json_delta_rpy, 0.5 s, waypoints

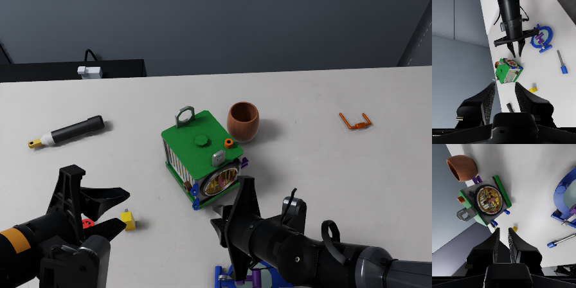R 271 -10 121, 64 45 -63, -74 12 -66, 17. L 217 134 268, 60 -59 -54, -51 24 -83, 40. Camera -8 16 719, 59 -4 -81, -6 -100 0

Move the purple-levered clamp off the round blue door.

{"right": {"position": {"x": -76.7, "y": 4.3, "z": -34.7}, "rotation": {"roll": -12.2, "pitch": 11.9, "yaw": 32.6}}, "left": {"position": {"x": 0.0, "y": -0.2, "z": 0.1}, "grip": 0.41}}
